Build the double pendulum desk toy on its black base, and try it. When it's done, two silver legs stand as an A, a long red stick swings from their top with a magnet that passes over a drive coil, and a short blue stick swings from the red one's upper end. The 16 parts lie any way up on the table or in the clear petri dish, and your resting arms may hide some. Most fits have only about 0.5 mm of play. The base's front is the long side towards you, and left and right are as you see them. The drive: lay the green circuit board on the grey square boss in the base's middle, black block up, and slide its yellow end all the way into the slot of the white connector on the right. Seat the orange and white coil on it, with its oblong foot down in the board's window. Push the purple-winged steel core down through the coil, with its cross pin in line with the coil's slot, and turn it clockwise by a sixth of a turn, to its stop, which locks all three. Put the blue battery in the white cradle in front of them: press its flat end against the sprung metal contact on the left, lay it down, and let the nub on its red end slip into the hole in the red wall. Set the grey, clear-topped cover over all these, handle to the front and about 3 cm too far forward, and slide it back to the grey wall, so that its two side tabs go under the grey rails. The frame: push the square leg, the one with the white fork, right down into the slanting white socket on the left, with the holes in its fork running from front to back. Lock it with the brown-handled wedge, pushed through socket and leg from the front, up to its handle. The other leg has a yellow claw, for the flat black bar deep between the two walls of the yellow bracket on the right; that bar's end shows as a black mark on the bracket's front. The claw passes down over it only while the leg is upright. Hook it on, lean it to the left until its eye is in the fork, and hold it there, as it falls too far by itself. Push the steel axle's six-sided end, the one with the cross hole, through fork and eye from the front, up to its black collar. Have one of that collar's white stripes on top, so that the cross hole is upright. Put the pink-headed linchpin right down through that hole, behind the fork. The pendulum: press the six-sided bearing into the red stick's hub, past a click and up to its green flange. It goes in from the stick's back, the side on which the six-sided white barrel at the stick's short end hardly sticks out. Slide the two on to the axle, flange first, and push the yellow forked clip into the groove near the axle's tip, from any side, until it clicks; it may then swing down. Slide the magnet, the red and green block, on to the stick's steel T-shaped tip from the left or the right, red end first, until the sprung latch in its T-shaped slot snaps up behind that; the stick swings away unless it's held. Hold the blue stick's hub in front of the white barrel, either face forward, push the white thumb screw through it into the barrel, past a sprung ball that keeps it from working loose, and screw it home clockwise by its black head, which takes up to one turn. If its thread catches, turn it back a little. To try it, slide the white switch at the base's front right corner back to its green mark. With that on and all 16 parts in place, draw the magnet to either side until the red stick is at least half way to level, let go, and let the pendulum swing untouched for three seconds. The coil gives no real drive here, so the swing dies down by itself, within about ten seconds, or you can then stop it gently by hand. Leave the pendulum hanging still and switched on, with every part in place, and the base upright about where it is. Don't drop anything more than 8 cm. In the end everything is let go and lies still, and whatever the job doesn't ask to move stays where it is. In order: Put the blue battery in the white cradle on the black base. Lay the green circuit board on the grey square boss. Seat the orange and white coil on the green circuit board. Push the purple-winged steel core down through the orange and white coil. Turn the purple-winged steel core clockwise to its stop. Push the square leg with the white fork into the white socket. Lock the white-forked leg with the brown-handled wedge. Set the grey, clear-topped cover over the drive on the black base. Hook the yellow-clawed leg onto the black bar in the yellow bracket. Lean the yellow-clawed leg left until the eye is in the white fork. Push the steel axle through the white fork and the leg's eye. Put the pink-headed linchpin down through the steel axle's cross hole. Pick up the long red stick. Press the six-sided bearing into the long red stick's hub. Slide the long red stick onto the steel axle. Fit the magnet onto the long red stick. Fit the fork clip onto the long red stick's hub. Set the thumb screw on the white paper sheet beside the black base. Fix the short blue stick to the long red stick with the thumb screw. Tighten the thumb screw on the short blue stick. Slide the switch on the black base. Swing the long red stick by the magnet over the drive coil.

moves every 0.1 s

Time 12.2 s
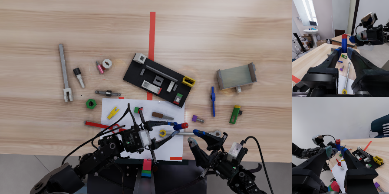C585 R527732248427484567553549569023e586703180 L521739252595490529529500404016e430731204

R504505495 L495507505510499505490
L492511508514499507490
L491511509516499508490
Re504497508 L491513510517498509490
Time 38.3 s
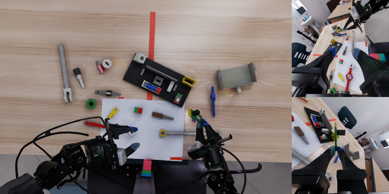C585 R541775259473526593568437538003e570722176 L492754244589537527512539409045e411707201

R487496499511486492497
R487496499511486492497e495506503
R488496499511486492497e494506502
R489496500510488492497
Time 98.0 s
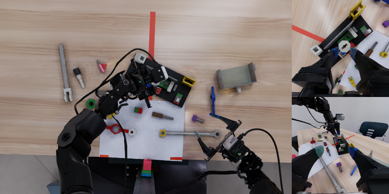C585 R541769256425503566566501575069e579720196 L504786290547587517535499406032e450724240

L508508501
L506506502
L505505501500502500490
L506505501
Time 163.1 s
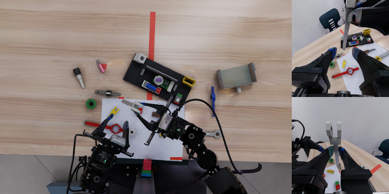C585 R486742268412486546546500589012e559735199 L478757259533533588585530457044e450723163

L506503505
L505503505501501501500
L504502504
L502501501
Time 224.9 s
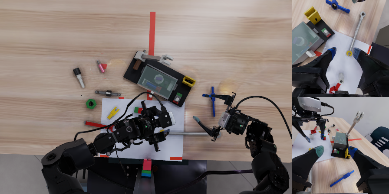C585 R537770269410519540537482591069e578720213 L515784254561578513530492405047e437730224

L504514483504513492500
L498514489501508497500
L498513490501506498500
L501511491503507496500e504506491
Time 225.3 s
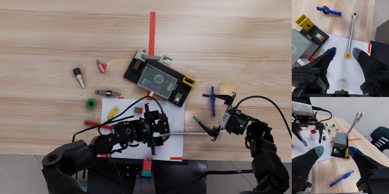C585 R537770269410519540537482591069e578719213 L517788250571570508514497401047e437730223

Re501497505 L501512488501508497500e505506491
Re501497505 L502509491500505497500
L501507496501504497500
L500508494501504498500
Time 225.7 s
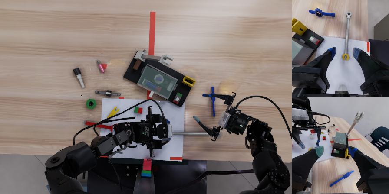C585 R537770269410519540537481591069e578719214 L518791247575566503505499400047e439732221

L500509493501504499500
L501507494501504498500
L501506494501504498500
L499505497
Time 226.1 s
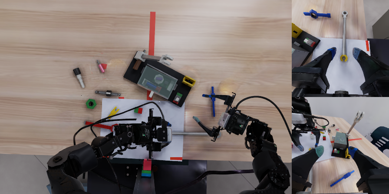C585 R537770269410519540537482591069e578719214 L519793245577564500500501400047e440732221

L498503498
L498501500
L498501500
L498501500
hold
L498501500
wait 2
L507505500500500500474
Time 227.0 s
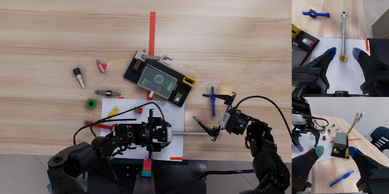C585 R537770269410519540537482591069e578719214 L519793245577564500500500400047e440732221

L513509501500501500474
L513507500500501500486
L510506501
L508507501e512506495
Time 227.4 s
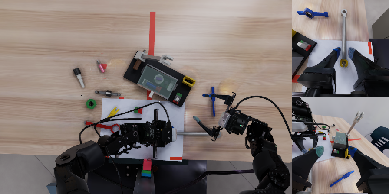C585 R537770269410519540537482591069e578719214 L523797245576565499498501400023e445734222

L508506500e512506495
L507503500
L505505499
L506505499
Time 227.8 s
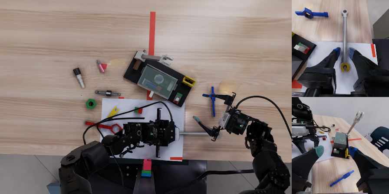C585 R537770269410519540537482591069e578719214 L526798245576565499498501400023e448735222

L507505499
L506504499
L504503499500500500477
L501501499500499500477
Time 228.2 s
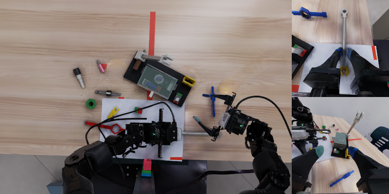C585 R537770269410519540537482591069e578719214 L527800245576565499498500400012e450736222

L501501499500499500489
L501500500500499500488
L500500500500500500488
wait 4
R506498498498504500500
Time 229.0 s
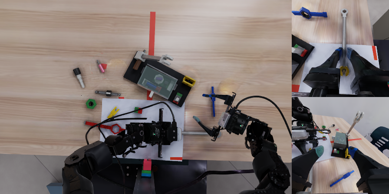C585 R538769270411519541538481591069e579718213 L527800245576565499498501400012e450736222

R512496495497509500500
R517495490495513500500
R517494487493515500500
R518492487493516500500
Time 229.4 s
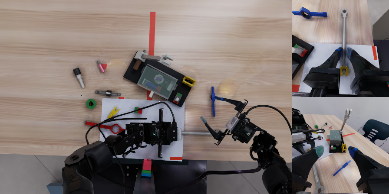C585 R545767268420522556554486583069e584713206 L527800245576565499498501400012e450736222

R517492487494515500500
R517493487494515500500
R518492487493515500500
R518493486493515500500
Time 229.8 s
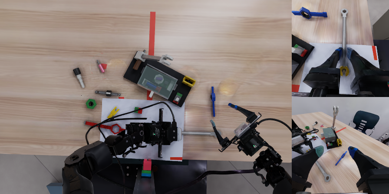C585 R555763264438528573575493566069e590701199 L527800245576565499498501400012e450736222

R517493487493516500500
R517493487493516500500 L500486502501498498490
R517493487493515500500 L500473504502497496490
R517493487493515500500 L499467509505495490490
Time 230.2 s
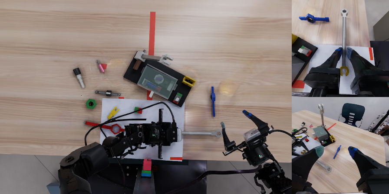C585 R564759261458535584589497546069e592691198 L527794246578562502500503400012e447735220

R517493487493515500500 L499469512508492486490
R517493487493515500500 L497474512509491485490
R517493486493515500500 L497476512509491485490
R517493486493516500500 L496476513509491485490
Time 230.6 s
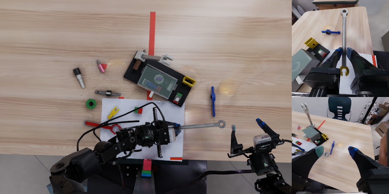C585 R573756256480543588597499523069e593681200 L527783251588543520514515402012e441735216

R517494487493516500500 L496476513508491485490
R514495489494513500500 L495477513508491485490
R512495491495511500500 L495477514509491486490
R506498494497505501500 L495478514509491486490
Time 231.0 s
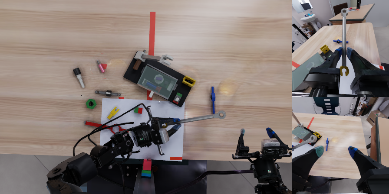C585 R580754252496551586600500505069e592675200 L526773256592520535530522407012e440735212

R501497500 L495478514509491486490e504504488
L495479513509491486490e507505489
L497477513508491485490
L497477513509491485490
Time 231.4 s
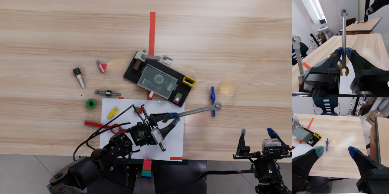C585 R580753252496550586600500504069e592675199 L524765261588497546546527415012e442736209

L497478513509491486490
L498487508505494491490
L498488507504495492490
L497487508504495491490
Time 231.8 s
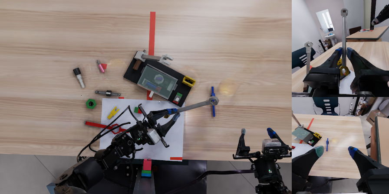C585 R580753252496550586600501505069e592675199 L523759264583481552556527422012e445738209

L498487508504495492490
L498489507504496494490
L499493504502498496490
L499494504502498496490
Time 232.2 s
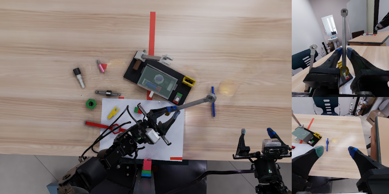C585 R580753252496550586600501505069e592675199 L522756266580473555560526425012e447738209

L499491505503497495490
L499490506503496494490
L498491506503496494490
L499492505503497495490
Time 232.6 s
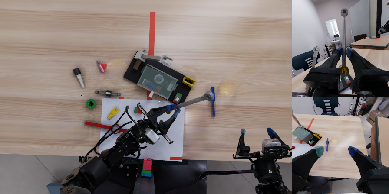C585 R580753252496550586600501505069e592675199 L522754267576467556565525428012e449739209

L499495504502499498490
L499496503
L499497502
L499497502
L499497502
L499497502
L499497502
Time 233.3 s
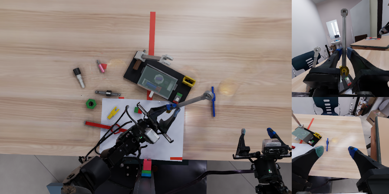C585 R580753252496550586600501505069e592674199 L522753267575466557565525429012e450739209

L499498501
hold
hold
hold
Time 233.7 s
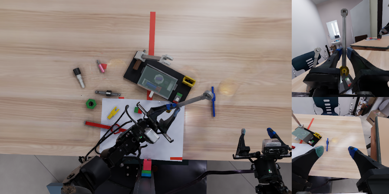C585 R580753252496550586600501505069e592674199 L522753268575465557566525429012e450739209

R489499501502498504475
R478497503504495508475
R468496503506493512487
R463495504507492515500
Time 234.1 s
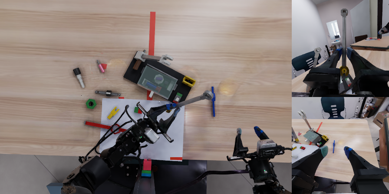C585 R573752253486545588599509512045e592676199 L522753268575465557566525429012e450739209

R476497502504495510500
R477496503504495509500
R469494504506493513500
R477496503504495510500
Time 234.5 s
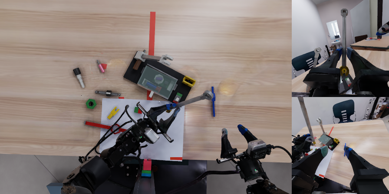C585 R559750253468535588594526523045e593682199 L522753268575465557566525429012e450739209

R478496503504495509500
R469494504506493512500
R477496504505495510500
R479496504505495509500
